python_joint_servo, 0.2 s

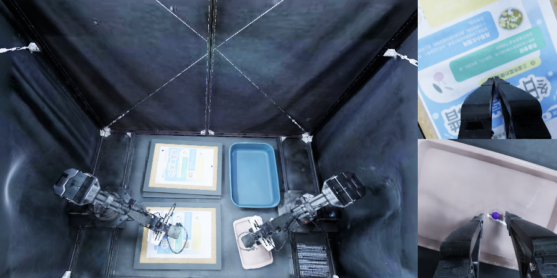R joints 28 -12 57 1 26 -2, -129 -230 27, -14 26 -95, 88 48 0, 25. L joints -19 -2 52 3 13 -4, -112 155 27, -15 -41 -90, -94 33 1, 0. Camera -211 11 1238, 44 -2 -90, 2 -100 3
right.servo_j([0.481, -0.203, 0.998, 0.016, 0.448, -0.036])
right.gripper.move(0.025)
left.servo_j([-0.336, -0.028, 0.908, 0.061, 0.227, -0.074])
left.gripper.move(0.000)

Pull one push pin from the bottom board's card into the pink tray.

right.servo_j([0.461, -0.282, 0.990, 0.016, 0.476, -0.040])
right.gripper.move(0.000)
left.servo_j([-0.331, -0.121, 0.904, 0.060, 0.320, -0.074])
left.gripper.move(0.026)
